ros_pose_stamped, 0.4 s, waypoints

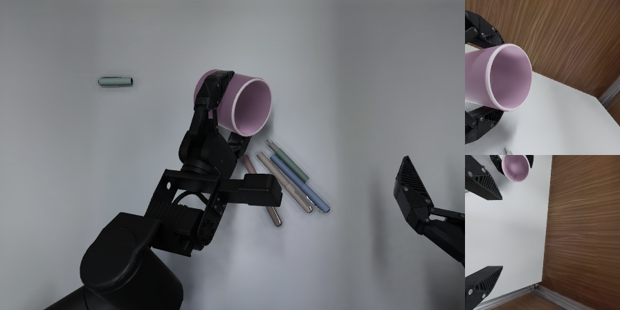R 378 -229 231, 82 11 -56, 14 -99 1, 108. L 492 28 92, 88 -33 -35, -46 -35 -81, 88. Camera 301 14 702, 14 4 -99, 0 -100 -4
right_pose: {position: {x: 0.3780, y: -0.2295, z: 0.2313}, orientation: {x: -0.882, y: -0.064, z: -0.466, w: 0.030}}
right_gripper: {position: 0.1080}
left_pose: {position: {x: 0.4915, y: 0.0277, z: 0.0924}, orientation: {x: -0.623, y: 0.534, z: -0.537, w: 0.192}}
left_gripper: {position: 0.0882}

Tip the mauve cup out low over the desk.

left_pose: {position: {x: 0.5061, y: 0.0402, z: 0.0847}, orientation: {x: -0.731, y: 0.360, z: -0.579, w: 0.026}}
left_gripper: {position: 0.0474}
